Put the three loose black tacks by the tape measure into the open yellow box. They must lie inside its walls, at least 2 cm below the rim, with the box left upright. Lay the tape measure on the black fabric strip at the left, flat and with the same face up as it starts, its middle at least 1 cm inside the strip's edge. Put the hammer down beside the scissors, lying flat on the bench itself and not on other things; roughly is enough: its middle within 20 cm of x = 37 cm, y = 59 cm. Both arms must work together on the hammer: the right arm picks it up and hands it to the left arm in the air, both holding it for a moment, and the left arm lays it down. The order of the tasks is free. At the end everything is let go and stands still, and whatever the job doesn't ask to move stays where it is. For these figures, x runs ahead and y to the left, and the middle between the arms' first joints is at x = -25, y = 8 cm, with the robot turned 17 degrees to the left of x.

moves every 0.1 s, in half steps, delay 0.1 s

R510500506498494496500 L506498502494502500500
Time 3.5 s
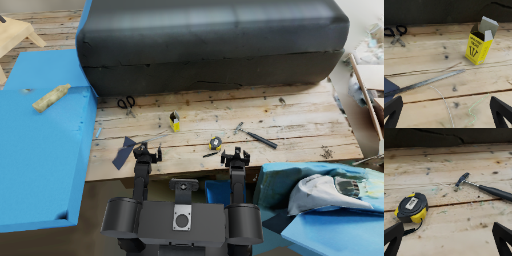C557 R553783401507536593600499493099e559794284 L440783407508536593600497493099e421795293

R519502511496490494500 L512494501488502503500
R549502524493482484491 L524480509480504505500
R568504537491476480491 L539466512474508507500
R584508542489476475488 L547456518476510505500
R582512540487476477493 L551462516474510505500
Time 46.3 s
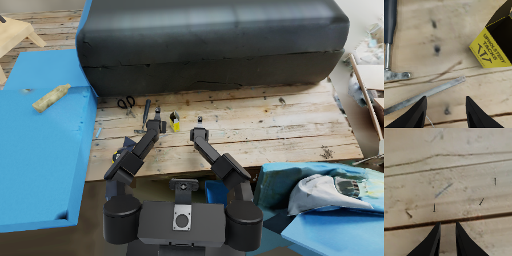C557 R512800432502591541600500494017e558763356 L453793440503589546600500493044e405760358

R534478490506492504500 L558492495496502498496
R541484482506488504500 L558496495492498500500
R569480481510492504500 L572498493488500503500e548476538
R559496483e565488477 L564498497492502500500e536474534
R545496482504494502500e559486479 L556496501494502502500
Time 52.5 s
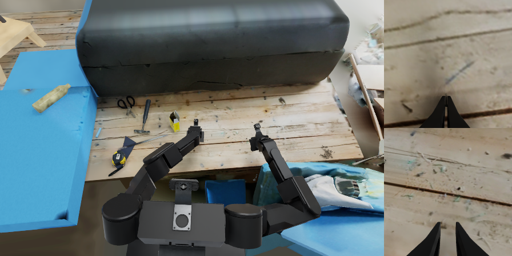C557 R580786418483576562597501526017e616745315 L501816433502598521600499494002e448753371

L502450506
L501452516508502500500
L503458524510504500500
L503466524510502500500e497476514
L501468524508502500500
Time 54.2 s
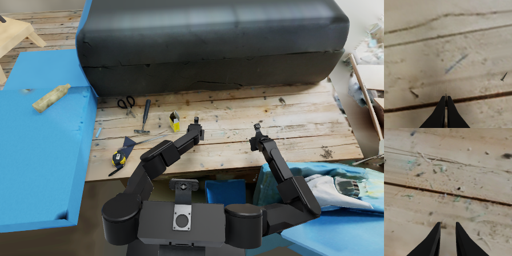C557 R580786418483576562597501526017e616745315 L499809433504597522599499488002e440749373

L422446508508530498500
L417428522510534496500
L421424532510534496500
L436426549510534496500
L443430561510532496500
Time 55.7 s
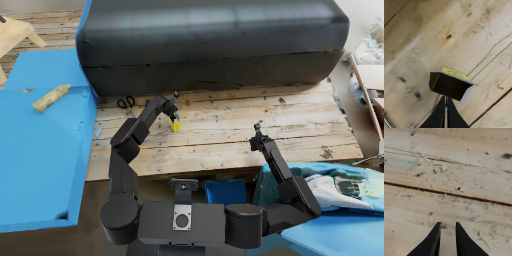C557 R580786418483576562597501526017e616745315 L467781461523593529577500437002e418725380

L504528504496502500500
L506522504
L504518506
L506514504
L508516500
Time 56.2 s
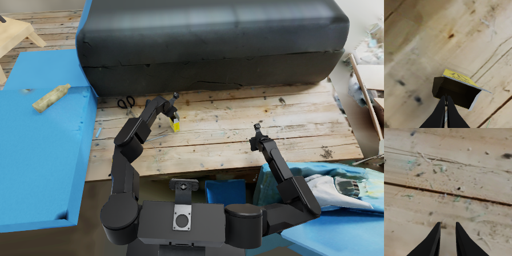C557 R580786418483576562597501526017e616745315 L466786463524593527577499436002e421724381

L512514497
L512514497
L512512495
L510510496
L510508496
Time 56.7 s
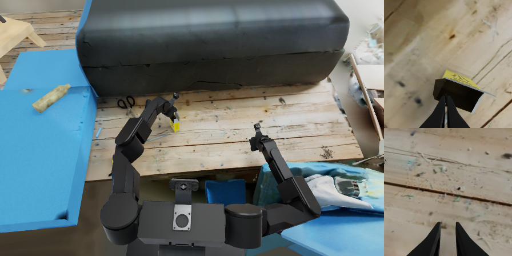C557 R580786418483576562597501526017e616745315 L466786463524593527577499436002e422724381

L510508496
L510506498
L506506498
L500506498
L498504498
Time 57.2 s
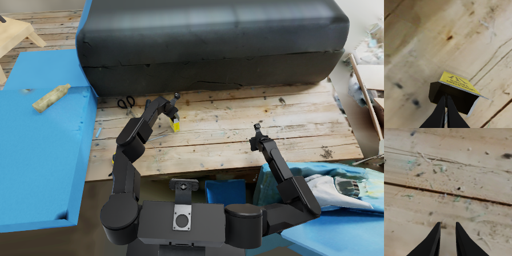C557 R580786418483576562597501526017e616745315 L468787463524593527577499436002e423724382

L498504498
L498504498
L498504498
L498504498
hold
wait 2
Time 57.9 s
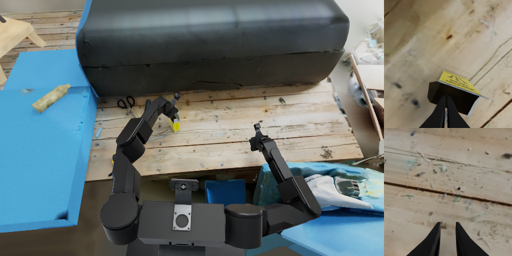C557 R580786418483576562597501526017e616745315 L468787462524593527577499436002e423725381

hold
L500502500
L500506498
L500516496
L500522496
L500526496
L496524498
L500524498
L506522498
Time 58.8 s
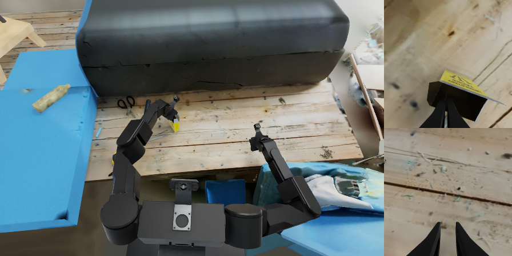C557 R580786418483576562597501526017e616745315 L466793462524593527577499436002e423727381

L508518498
L506512498
L504506500
L502506498
L502506498500500502514
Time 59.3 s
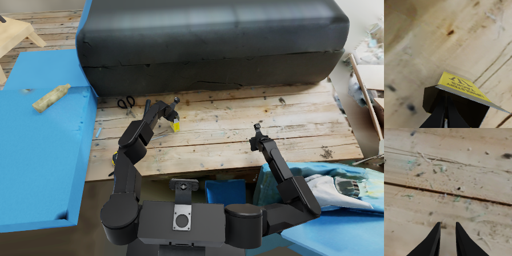C557 R580786418483576562597501526017e616745315 L467795462524593527577499436002e425727381

L502504498500502502510
L504504498500502500506
L502504498
L502504498
L502504498
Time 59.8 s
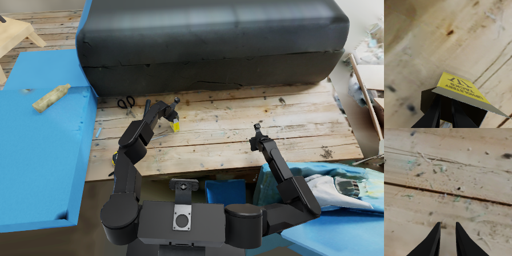C557 R580786418483576562597501526017e616745315 L467795462524593528576499435012e425727381

L500498496
L498492494
L494472490
L488454491
L483432489
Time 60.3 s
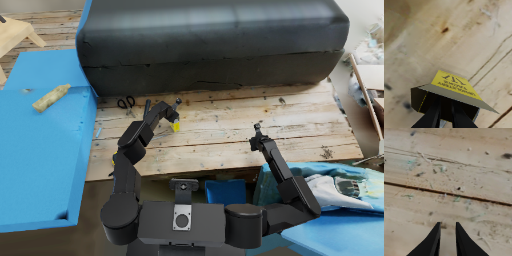C557 R580786418483576562597501526017e616745315 L467793459522594526576500435012e422728380

L493420482
L531434474506504496500
L563454471506506494500
L557476475504508496500
L561492475502508496500
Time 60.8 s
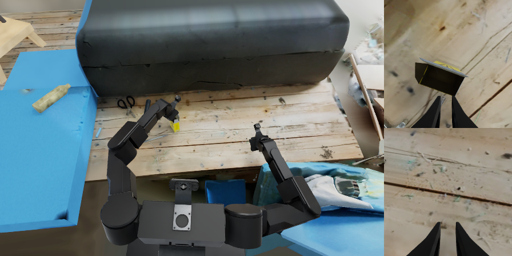C557 R580786418483576562597501526017e616745315 L471783453522594527576500435012e414729378

L567498477502504496500
L583502472502506496500e534528500
L559498479502506498500e524520501
L561498481502504494500
L557496485504504496500
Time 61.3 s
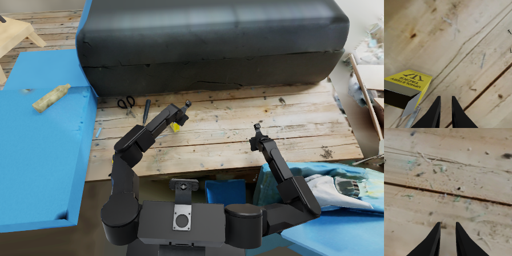C557 R580786418483576562597501526017e616745315 L484786448524594526575500434012e420734378

L569502479504504496500
L559502479502506498500
L559504479502508498506
L557504487504504498506
L569510481
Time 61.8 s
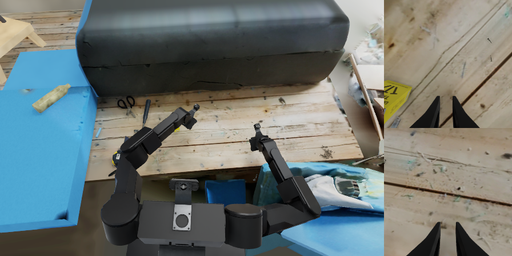C557 R580786418483576562597501526017e616745315 L496788444525593527574500433015e426736379

L555506481
L547510486502504498507
L548514494502502500507
L555524487500502500500
L565538483502504498506
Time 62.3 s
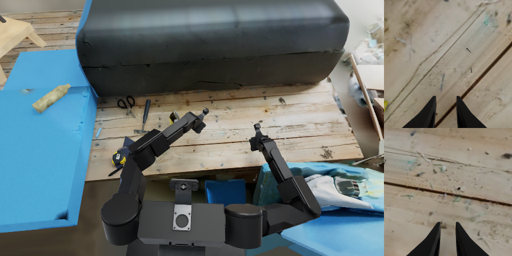C557 R580786418483576562597501526017e616745315 L511794440527592527572500431023e436739378

L555548483502504498505
L528550493
L510546500
L504538506
L502534504
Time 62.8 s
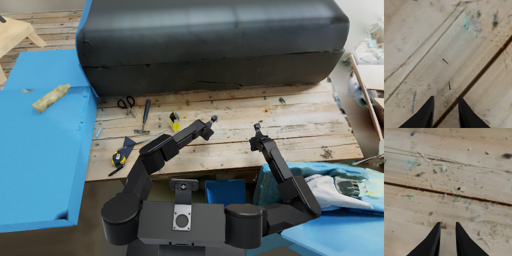C557 R580786418483576562597501526017e616745315 L520805436529592527570499429027e446743376

L502528502
L502520502
L502510504
L502508504
L502508504
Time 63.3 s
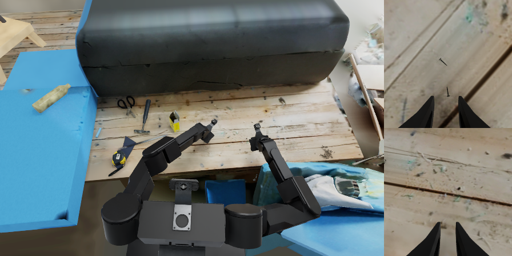C557 R580786418483576562597501526017e616745315 L520811436528592527571499429027e449744375

L502510504
L502510502
L500510504
L500504504
L500498504
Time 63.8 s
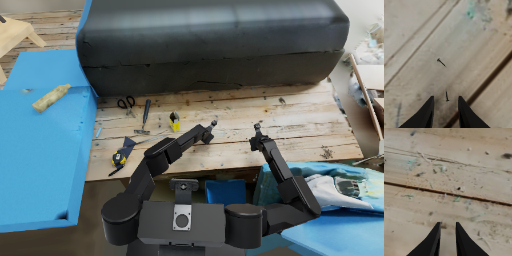C557 R580786418483576562597501526017e616745315 L520814436528592527571499429027e450745375

L502492506
L502492506
L502492506
L504492504
L502492506
L502492506
L500494504
L500494504
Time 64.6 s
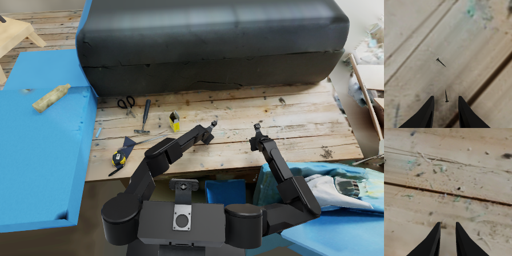C557 R580786418483576562597501526017e616745315 L521815436528592527571499429027e451745375

L500494504
L500496504
L500494504
L500496502
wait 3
L500508498
L498514498
L498518496
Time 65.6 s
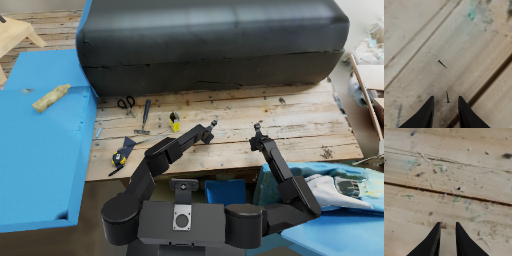C557 R580786418483576562597501526017e616745315 L521814436528592528571500429027e451745375

L498520494
L500520494
L500520492
L500518492498500502495
L498516492498500502495
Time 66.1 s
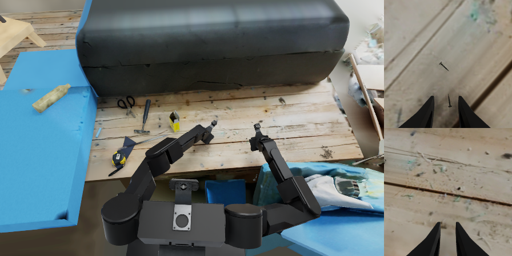C557 R580786418483576562597501526017e616745315 L521815437528592528571500430026e452745375

L498514490498500500492
L500514490498500500492
L498514490498500500492
L498512492498500500493
L498510494498500500494
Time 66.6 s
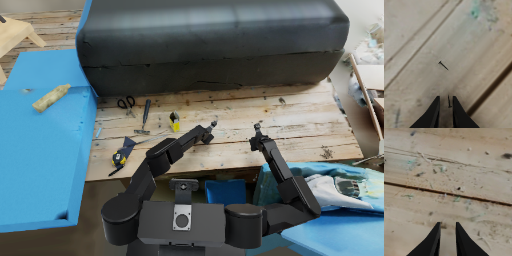C557 R580786418483576562597501526017e616745315 L521816437528592528571500430012e452745375

L496510494498500500495
L498508494498500500495
L498508496498500502495
L498508496
L496508498
